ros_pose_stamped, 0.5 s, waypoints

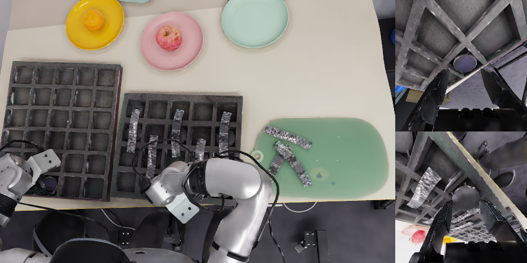R 196 -6 62, 13 12 -98, -67 74 0, 47. L 194 351 54, -13 13 -98, -74 -67 1, 57. Camera 147 -203 867, 22 16 -96, 2 -99 -16
right_pose: {position: {x: 0.1962, y: -0.0062, z: 0.0623}, orientation: {x: -0.357, y: 0.930, z: 0.034, w: 0.083}}
right_gripper: {position: 0.0474}
left_pose: {position: {x: 0.1945, y: 0.3513, z: 0.0545}, orientation: {x: -0.910, y: 0.405, z: 0.086, w: 0.032}}
left_gripper: {position: 0.0573}

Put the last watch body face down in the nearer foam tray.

right_pose: {position: {x: 0.1937, y: -0.0029, z: 0.0510}, orientation: {x: -0.358, y: 0.929, z: 0.035, w: 0.082}}
right_gripper: {position: 0.0370}
left_pose: {position: {x: 0.1919, y: 0.3522, z: 0.0348}, orientation: {x: -0.910, y: 0.405, z: 0.086, w: 0.032}}
left_gripper: {position: 0.0577}
